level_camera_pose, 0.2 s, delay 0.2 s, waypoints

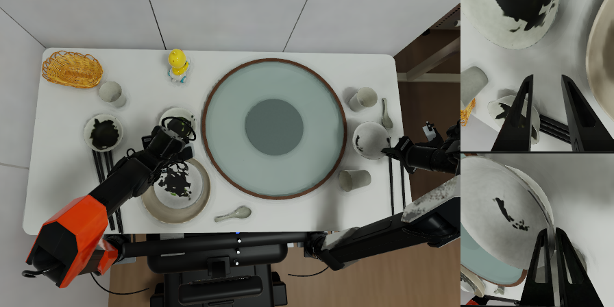R 502 773 143, -37 88 30, 66 47 -58, 6. L -174 779 153, -10 88 47, 15 48 -87, 25. Camera 853, 5 98 17, 100 -5 0
R626693286463588530566547442006 L456695288490588547515548413025

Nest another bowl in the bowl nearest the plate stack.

R621692286463588530567548443000 L451695288492588547516548414026
